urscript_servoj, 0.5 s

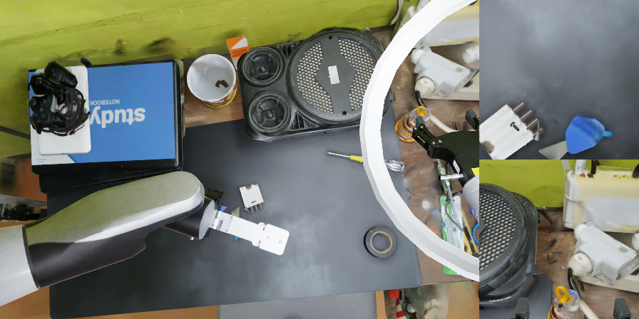R joints -7 20 1 -125 29 62 -11, 462 -239 193, 80 10 -60, 12 -99 -1, 69. L joints -77 43 113 -106 -10 46 -50, 319 163 44, 0 0 -100, -95 30 0, 31. Camera 301 0 856, 15 13 -98, 1 -99 -13
servoj([-0.1185, 0.3468, 0.0257, -2.1832, 0.5063, 1.0788, -0.1867]) # right
rq_move(0) # right
servoj([-1.3522, 0.7434, 1.9662, -1.8439, -0.1739, 0.8061, -0.8813]) # left
rq_move(140) # left

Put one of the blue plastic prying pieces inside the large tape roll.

servoj([-1.2585, 0.6835, 1.9398, -1.7530, -0.1309, 0.7770, -0.8590]) # left
rq_move(159) # left
